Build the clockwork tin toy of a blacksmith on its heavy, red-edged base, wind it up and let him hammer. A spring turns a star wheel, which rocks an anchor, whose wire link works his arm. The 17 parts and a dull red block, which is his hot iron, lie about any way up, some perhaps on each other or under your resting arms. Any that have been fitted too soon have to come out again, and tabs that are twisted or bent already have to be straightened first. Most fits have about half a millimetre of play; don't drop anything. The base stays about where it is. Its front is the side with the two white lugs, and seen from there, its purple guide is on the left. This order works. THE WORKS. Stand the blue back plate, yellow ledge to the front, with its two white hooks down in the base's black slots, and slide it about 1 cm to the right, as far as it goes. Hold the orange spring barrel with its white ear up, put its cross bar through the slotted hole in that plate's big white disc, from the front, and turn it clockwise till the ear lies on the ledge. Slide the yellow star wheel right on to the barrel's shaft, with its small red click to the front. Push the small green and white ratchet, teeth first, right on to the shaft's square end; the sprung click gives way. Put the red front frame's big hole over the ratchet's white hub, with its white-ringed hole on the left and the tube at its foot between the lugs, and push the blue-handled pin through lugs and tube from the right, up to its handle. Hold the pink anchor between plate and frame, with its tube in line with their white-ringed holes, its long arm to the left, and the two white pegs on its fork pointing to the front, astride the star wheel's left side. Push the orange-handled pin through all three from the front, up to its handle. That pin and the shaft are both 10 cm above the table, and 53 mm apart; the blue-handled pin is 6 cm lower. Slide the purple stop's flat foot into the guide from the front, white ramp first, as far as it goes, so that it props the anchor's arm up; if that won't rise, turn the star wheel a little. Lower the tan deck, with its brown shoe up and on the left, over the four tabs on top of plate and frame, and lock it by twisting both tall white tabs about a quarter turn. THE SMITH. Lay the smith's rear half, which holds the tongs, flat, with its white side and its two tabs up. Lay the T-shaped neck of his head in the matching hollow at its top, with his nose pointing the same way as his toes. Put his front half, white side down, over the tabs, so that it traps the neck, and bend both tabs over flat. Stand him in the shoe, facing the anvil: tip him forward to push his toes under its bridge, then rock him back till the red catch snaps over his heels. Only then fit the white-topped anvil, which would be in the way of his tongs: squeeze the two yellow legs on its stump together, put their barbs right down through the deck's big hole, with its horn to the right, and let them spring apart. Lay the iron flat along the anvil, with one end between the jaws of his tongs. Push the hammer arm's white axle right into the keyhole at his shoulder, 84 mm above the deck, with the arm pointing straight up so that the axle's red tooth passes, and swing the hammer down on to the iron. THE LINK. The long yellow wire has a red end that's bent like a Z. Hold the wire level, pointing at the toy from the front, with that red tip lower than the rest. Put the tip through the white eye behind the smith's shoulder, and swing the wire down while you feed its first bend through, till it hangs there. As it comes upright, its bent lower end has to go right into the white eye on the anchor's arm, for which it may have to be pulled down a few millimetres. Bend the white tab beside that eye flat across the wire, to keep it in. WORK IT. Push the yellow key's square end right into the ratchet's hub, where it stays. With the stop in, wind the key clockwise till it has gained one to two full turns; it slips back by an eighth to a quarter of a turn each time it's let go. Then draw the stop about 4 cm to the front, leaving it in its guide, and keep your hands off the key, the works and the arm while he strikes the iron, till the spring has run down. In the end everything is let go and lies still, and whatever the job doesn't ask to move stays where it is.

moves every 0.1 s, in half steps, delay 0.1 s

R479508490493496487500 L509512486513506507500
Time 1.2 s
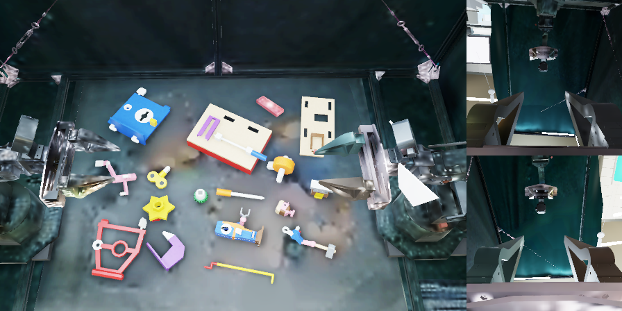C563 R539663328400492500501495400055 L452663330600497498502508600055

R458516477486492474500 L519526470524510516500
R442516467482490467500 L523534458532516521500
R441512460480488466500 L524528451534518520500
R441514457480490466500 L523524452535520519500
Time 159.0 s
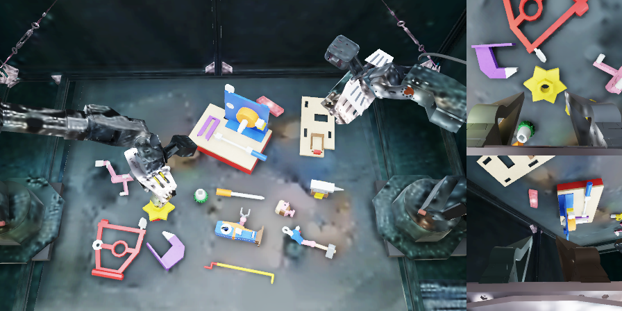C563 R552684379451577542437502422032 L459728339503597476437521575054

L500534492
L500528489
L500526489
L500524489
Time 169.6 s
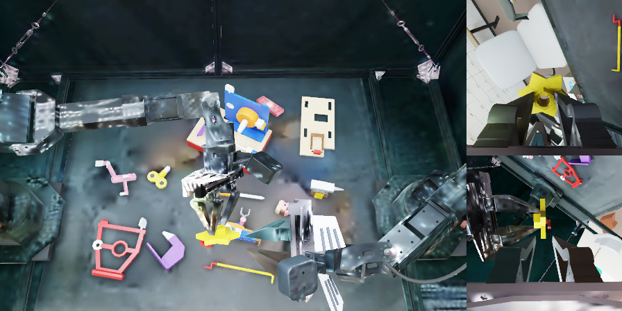C563 R508668296410539521507559420022 L496675302503558419544572554026

R469518505507506493500
R472520505506504494500
R476518501504502496500
R477516503
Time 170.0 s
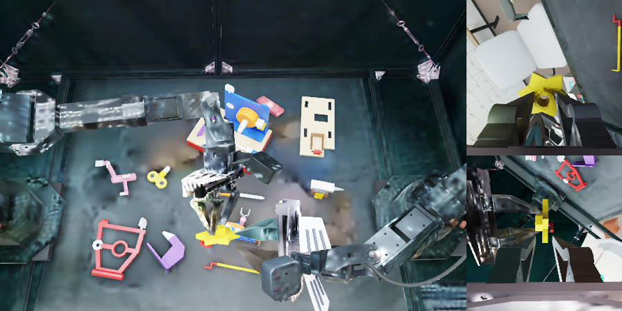C563 R503669297412540525506561421022 L496675302503558419544572554026

R482514501
R483514503
R484514501
R483514503
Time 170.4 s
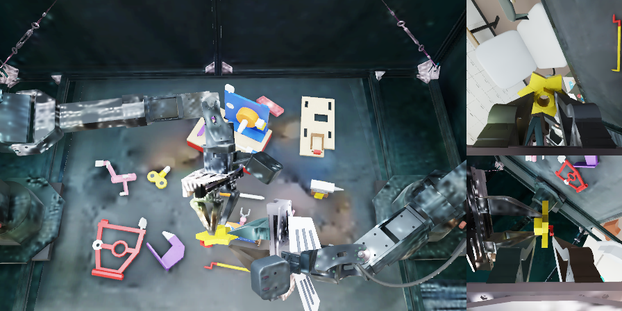C563 R500671298412541525506561421022 L496675302503558419544572554026

R486512500
R492510500
R496506499
R497506497
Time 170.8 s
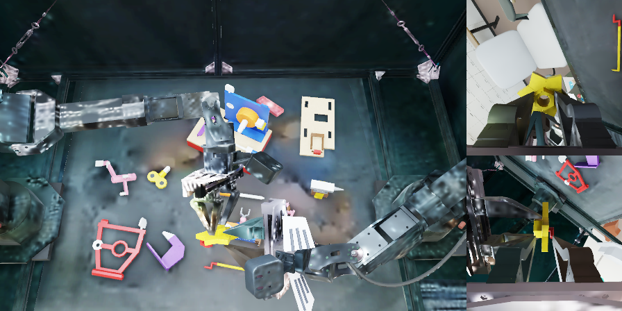C563 R499671299412541525506562422022 L496675302503558419544572554026

R497506497
R497508497
R499504499
hold
hold
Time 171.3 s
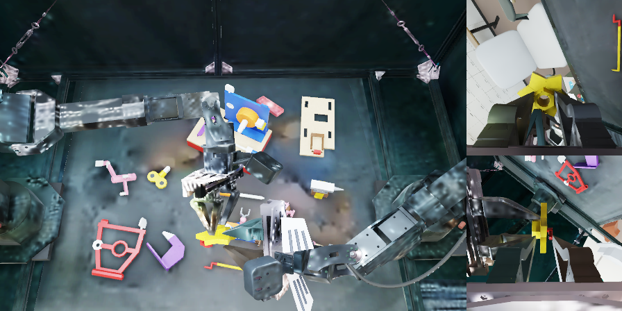C563 R498672298412541525506562422022 L496675302503558419544572554026

hold
R500502500501500499478
R500502500501500499478
R500500500501500499491
R501502499500500497494
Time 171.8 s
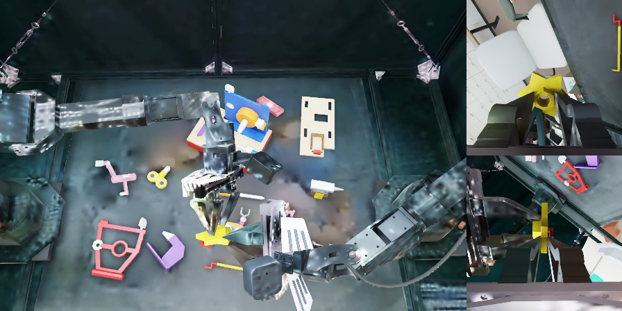C563 R498672299412541525506562422007 L496675302503558419544572554026

R500502497499500499494
R501502499500500500494
hold
hold
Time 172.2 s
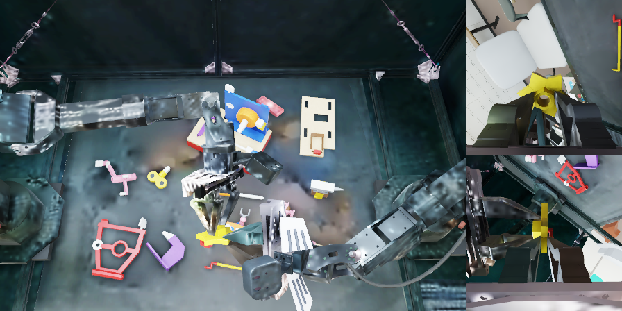C563 R498672299413541526506562422007 L496675302503558419545572553026

hold
hold
L501500501500500500514
L501500501500500500511
L501500501500500500509
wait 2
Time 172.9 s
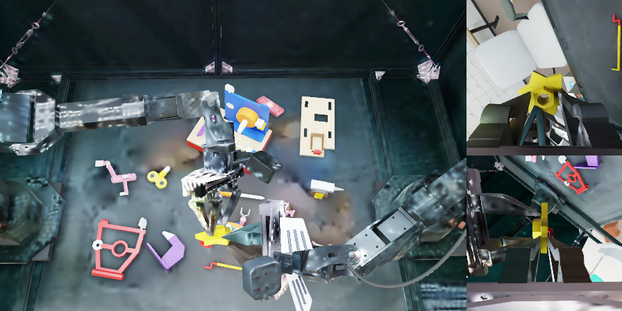C563 R498672299412541526506562422007 L496674303504558419545572554036

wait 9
L498486524
L497468548
L474458537513498502500
L452456514524496502500
L455464491521498502500
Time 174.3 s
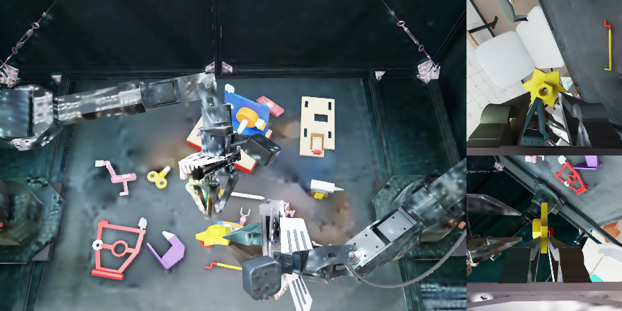C563 R498672299413541526506562422007 L494670309504562421543570557036

L447474466523498500500
L438492451527498502500
L434492444527498499500
L434502442527498496500
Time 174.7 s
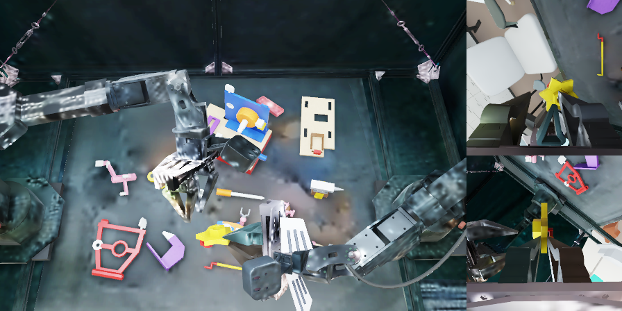C563 R498672299413541526506562422007 L485665305507572431541561568036

L434516444525496495500
L434522442526496492500
L454520459518500496500
R494512523497508494494 L452524463516500493500
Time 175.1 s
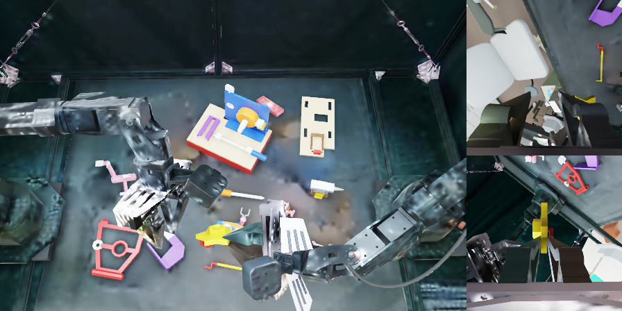C563 R498672299413541526506562422007 L475665295512581442542548577036

R488526545493516487494 L444532466518500490500
R484534564492522483494 L432536454521500487500
R483524551494518489494 L449528463516502490500
R484520549493516490494 L449532471514504489500
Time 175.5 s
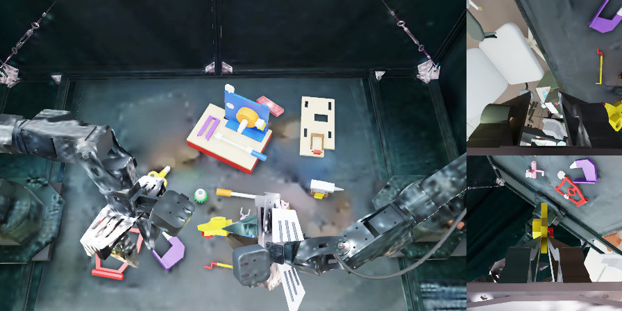C563 R498677305418548531505560420007 L466668289518585451545538581036

R484524549490518487494 L442538476516504485500
R481530563489522483494 L430542468519506482500
R482534573486526483494 L425544470517508478500
R485538576485528481494 L428544475514510475500
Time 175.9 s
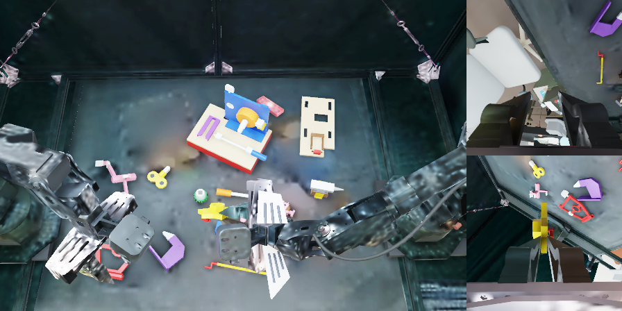C563 R496682314426557537501555417007 L455672284527586457549526583036

R488530565486524486494 L442540484513510479500
R490530564485522487494 L448540487510510482500
R491532568482524484494 L451542490509510480500
R491526559485522487494 L459536493507510484500
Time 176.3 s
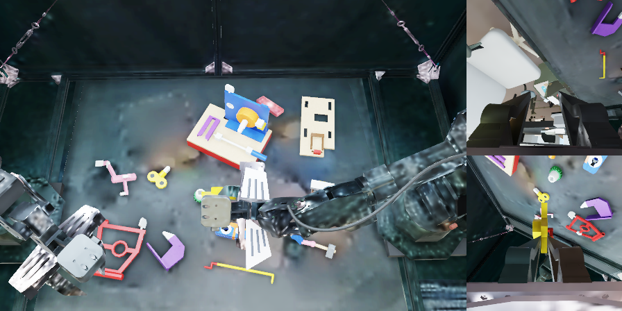C563 R496689326439567541494549413007 L445676281537584459556514581036

R492528564482524487494 L459538490506512483500
R495532564479524487494 L458540491507512482500
R495526555482520490494 L465536490506512486500
R497526559479522490494 L480530494507508493500
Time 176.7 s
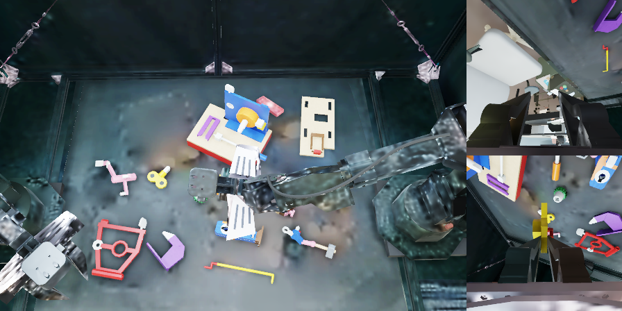C563 R496696336451577542486540410007 L437679280545579458562507578036

R498532564476522487494 L494524500506504500500
R497524554480518491494 L500524500507502501500
R498522561477522494494 L500524500506502503500
R500528562473524493494 L500522500506502503500
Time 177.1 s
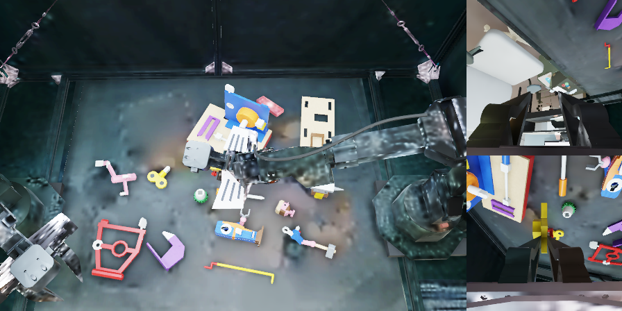C563 R497701346462585537478531407007 L435680280546578457564505577036

R497518548479518496494 L500522500506502503500
R498518558477520497494 L501516499
R497520557472520497494 L501512499
R497514545479516498494 L499508499
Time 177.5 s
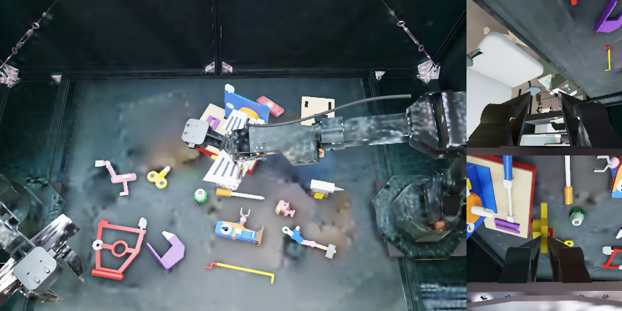C563 R498706354470591529468519407007 L436682280545579458564504577036

R498510552479518501494 L499504499
R495508547477516503494
R495510544477516503494
R495504538484512504494
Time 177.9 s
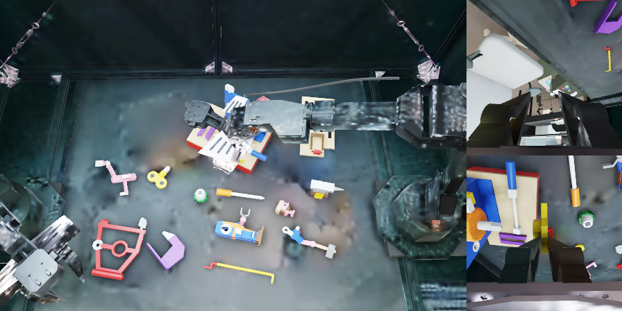C563 R499710362475595519459508409007 L435683279545579458564504576036

R497498531491506503494
R498494527496502504494
R497494525
R498492527497502503494
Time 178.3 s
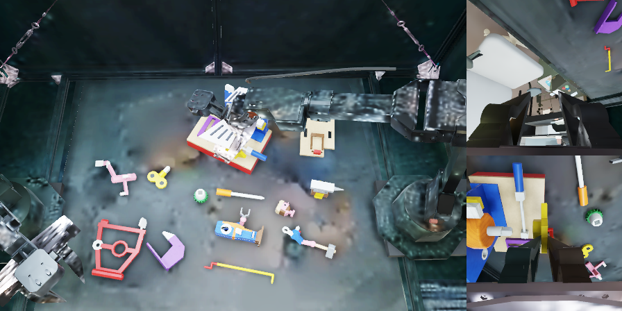C563 R501711366476596515455503411007 L435683279545579458564504576036

R498494524
R501492524
R500492525499504504494
R498494521
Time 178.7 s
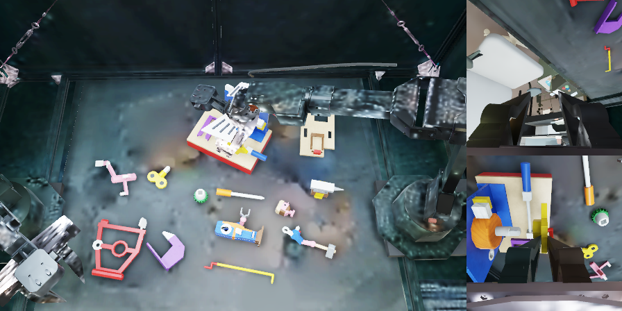C563 R502712369476596515455503411007 L435683279545579458564504576036

R496492516
R494492511
R494492508
R494492508
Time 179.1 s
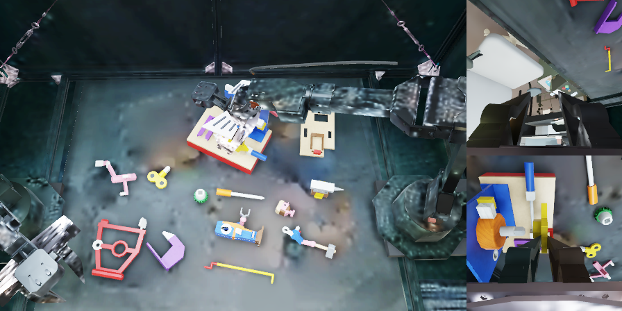C563 R502712370477596515454502411007 L435683279545579458564504576036

R494492508
R494494508
R494494506
R496494501
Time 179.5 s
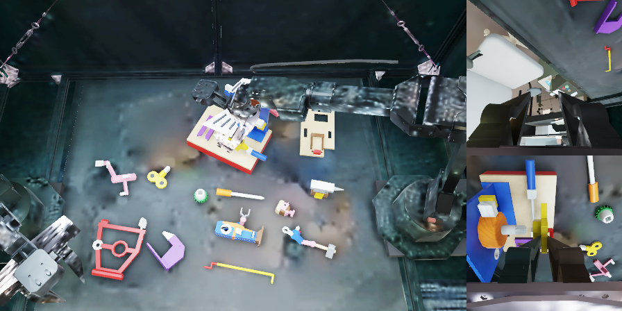C563 R502711371476596514454502411007 L435683279545579458564504576036

R497496500
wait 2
R501498504
R504498507499498501494
R506500509
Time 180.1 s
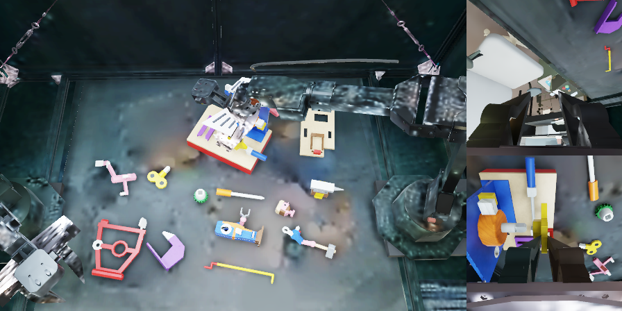C563 R502711372475596514454501411007 L435683279545579458564504576036

R507498513
R508498511
R507498510
R508498509
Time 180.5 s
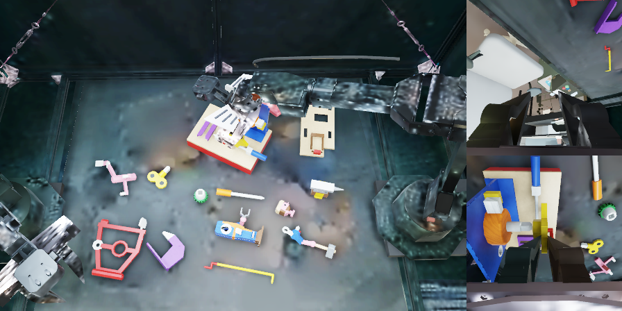C563 R502711373474596514454500411007 L435683279545579458564504576036

R508498509
R510498510
R510498510
R510498510
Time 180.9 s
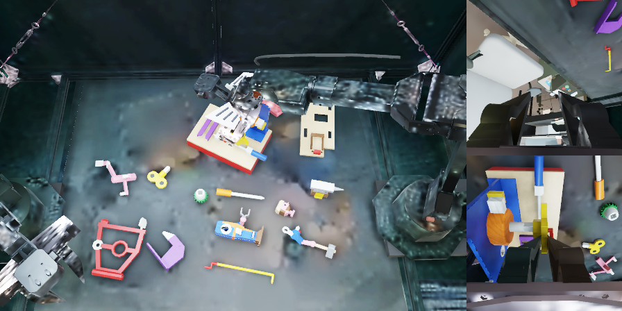C563 R502711375474596513455500411007 L435683279545579458564504576036

R510498507
R508498509
R508498509
R508498509
R508498509
R510498507
R510500507
R507500507
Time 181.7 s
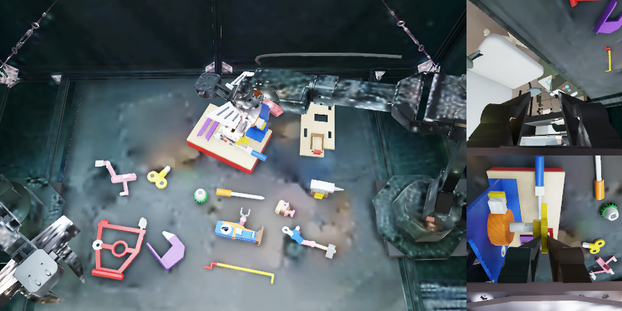C563 R503710375474596513455500411007 L435683279545579458564504576036

R504502504
R503502506
R501500504
R501502504
R501502504
R501502504
R503502503
hold
hold
R503502503
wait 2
R504502504
R506500506
R504498510
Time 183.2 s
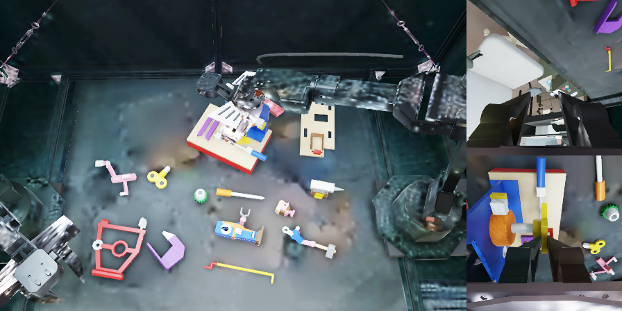C563 R504710375474596514455500411007 L435683279545579458564504576036

R501496504
R492496491
R490498493
R493500496
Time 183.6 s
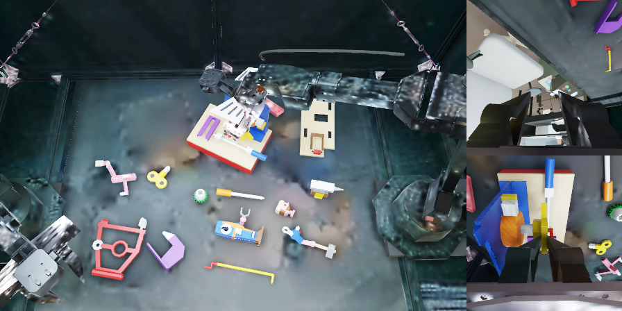C563 R505710378475596514454501411007 L435683279545579458564504576036

R496502496
R497500497
R499498499
R493496487
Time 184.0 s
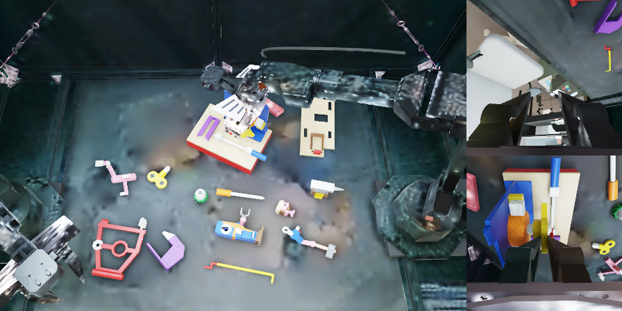C563 R506710381475596515453502412007 L435683279545579458564504576036

R485496473497494503494
R486496477497494503494
R489498480497494503494
R490498482497496503494
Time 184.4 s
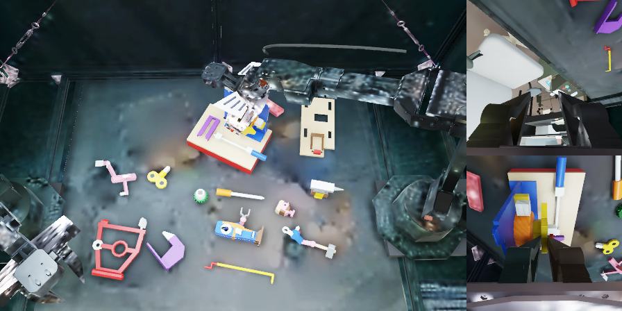C563 R507710382475596515453502412007 L435683279545579458564504576036

R492498486
R494498491
R496498493
R499500499
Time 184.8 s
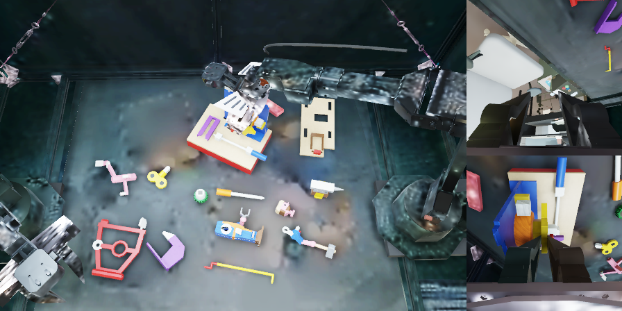C563 R507710382475596514454501411007 L435683279545579458564504576036

R500498503
hold
hold
hold
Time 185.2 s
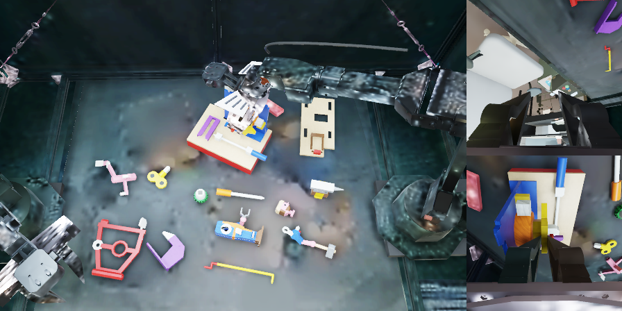C563 R507710382474596514455500411007 L435683279545579458564504576036

hold
hold
hold
R500500500500500500514
R500500500500500500506
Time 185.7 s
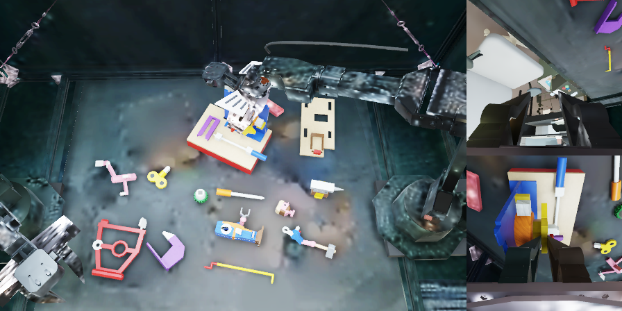C563 R507710382474596513455500411008 L435683279545579458564504576036

hold
R497500494
R497500494
R497500494
R497500494
R497500494
R497500494
R497500494
R499500496
R499500496
R499500496
R499500496
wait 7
R504476493 L528508512503488506518
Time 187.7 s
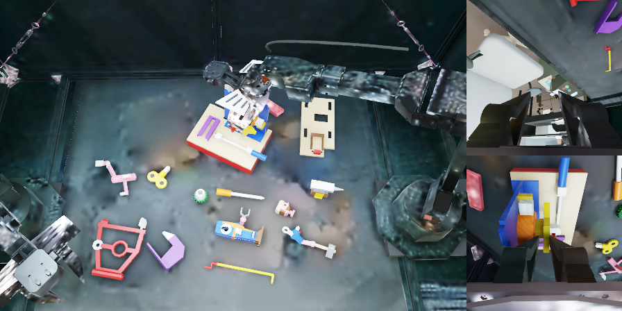C563 R507710382474596514455500411013 L435683279545579458564504576036

R511450489 L554518523507478513518
R511444492 L561516527507476513510
R516434482504498510500 L559514532507476513500
R524434468507496516500 L558514533506476514500
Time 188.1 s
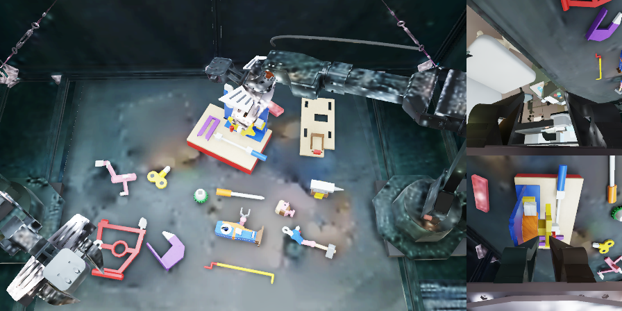C563 R510705381475596514455501411013 L442686282543584466557505582053

R534434455508492517500 L562516537506472514500
R523460463503494511500 L544508527503480509500
R526470458504492513500 L542508529503482509500
R537474449506492514500 L548512534504480510500
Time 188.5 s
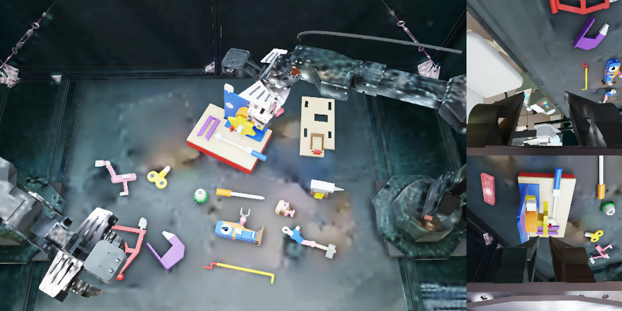C563 R516694377467593518456501410013 L451690287540588474546506589053

R544464440507490518500 L558516544504474513500
R529476452504490513500 L542510534503480509500
R531486458504492513500 L544512539503480509500
R539490454506492514500 L551518546503478511500
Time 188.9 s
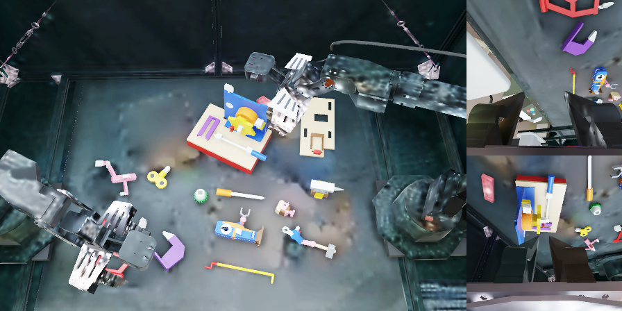C563 R523688370458588520459502409013 L458694292536591481535506594053

R541488451507490516500 L553522554504474513500
R537494452506490514500 L552524561503472514500
R537502458504492513500 L550526563503472514500
R534504461503492511500 L549526564503472514500
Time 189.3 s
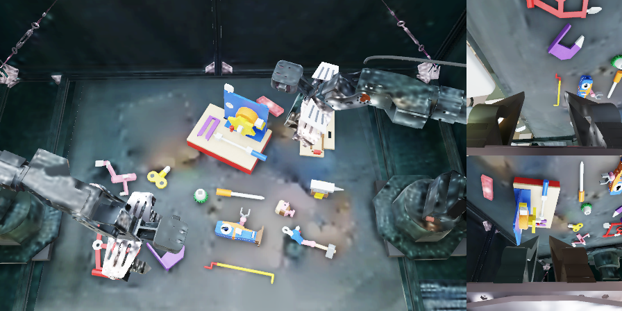C563 R531684363448583523463502407013 L467699300529595488521506598053

R531508463504492510500 L546526564501472513500
R527510468503492509500 L543528567501474513500
R527514468503492509500 L542528571503474514500
R514514477501494504500 L529514550501482507500
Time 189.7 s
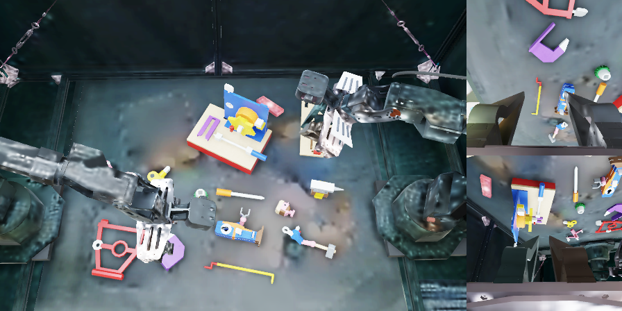C563 R537683358442578524465503406013 L473706309522597493507506600053

R503514486 L525514551501480507500
R494516491 L526520558501478510500
R493516493 L529528572501474513500
R493516493 L521516558501480507500
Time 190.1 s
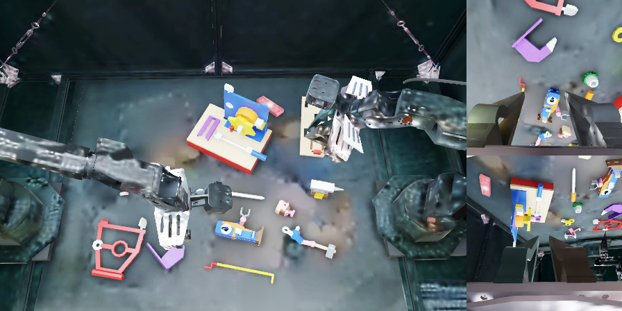C563 R540683356439575524467503406013 L479712319514599496494505600053

R493516493 L518516558501480507500
R494514494 L519522562500480508500
R496508496 L519528571501478510500
R497504497 L515516561501480507500
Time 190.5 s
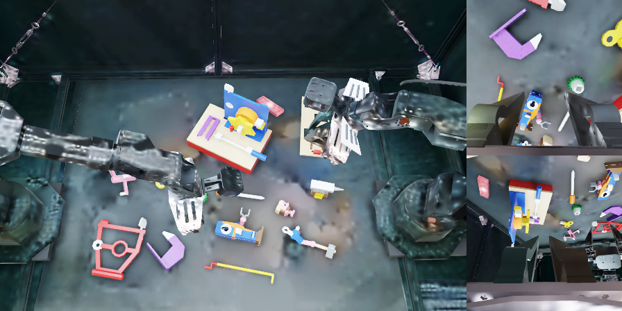C563 R539684356439576523467503405013 L482718326508600498484504599053

L511510551500484506500
L510508544500486506500
L508508542500486503500
L507504538500488503500
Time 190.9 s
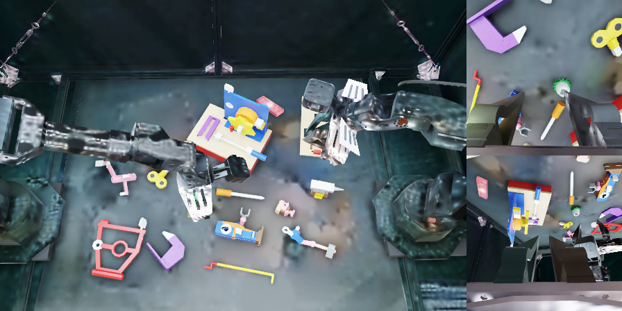C563 R539685355440577523468503405013 L483724335502600498474502597053

L505500534501490501500
L505494528500490500500
L505492525500492500500
L505492525500492500500
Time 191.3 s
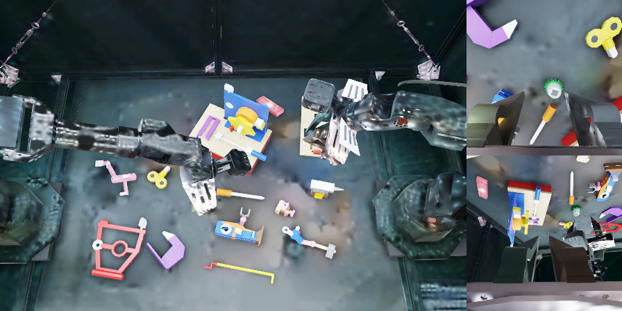C563 R539685355440577523468503405013 L484727339499600498470502595053

L504494524500492500500
L504494524501492499500
L504490518501492499500
L504484516
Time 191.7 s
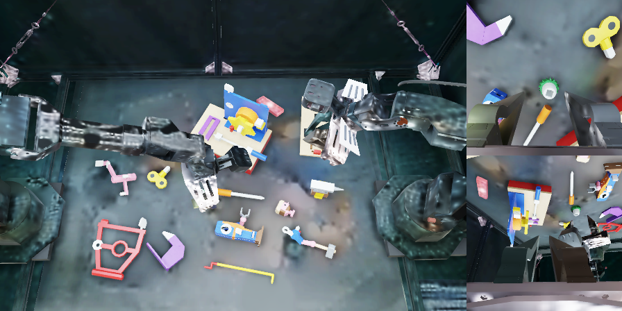C563 R539685355440577523468503405013 L484729342497600498467501594053

L504482513
L503482511
L503484511
L503484511
L504484510
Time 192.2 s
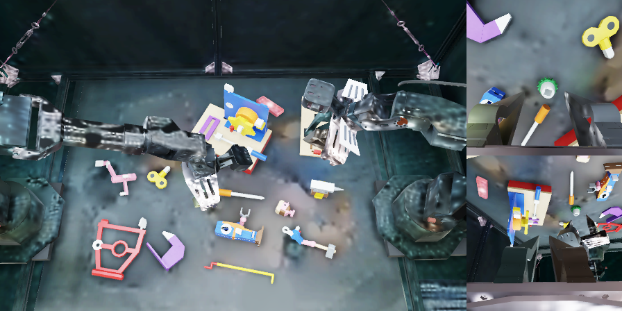C563 R539685355440577523468503405013 L484729342497600498466501594053

L503484506
L503488503
L501490501
L500494500
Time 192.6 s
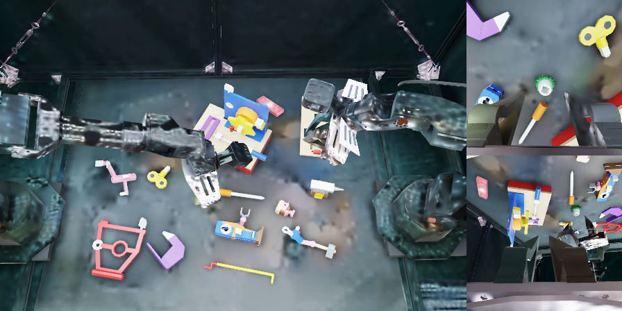C563 R539685355440577523468503405013 L485727343498600498465501594053

hold
hold
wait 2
L500518500500502500500
L500530497500506500500
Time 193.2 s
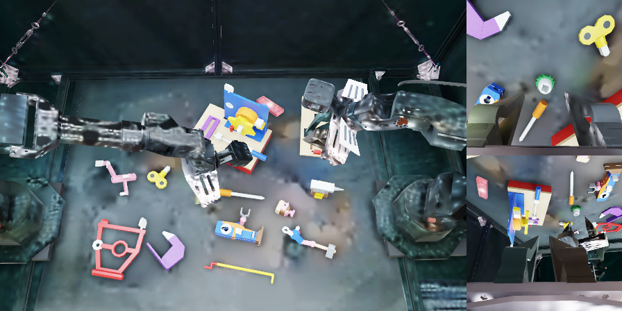C563 R539685355440577523468503405013 L485727343499600499465501594053

L499538499
L492544497499506504500
L490540499500504506500
L490536499500504506500
